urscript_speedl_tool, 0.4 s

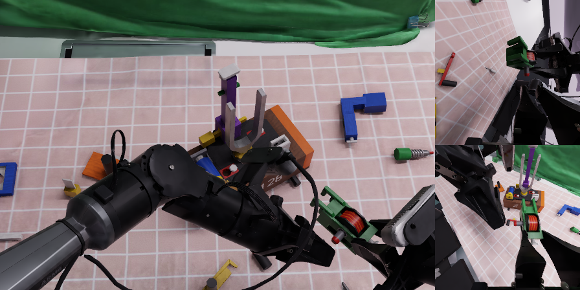R 187 663 245, -57 66 50, 70 7 71, 32. L 117 653 226, 82 55 -16, 44 -79 -44, 20. Camera 861, 0 87 49, 100 0 0

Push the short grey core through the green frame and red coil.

speedl(in_tool([-0.018, 0.058, 0.008, -0.22, -0.18, 0.54]), a=5) # right
rq_move(255) # right
speedl(in_tool([0.067, -0.024, 0.035, -0.12, 0.22, 0.11]), a=5) # left
rq_move(207) # left
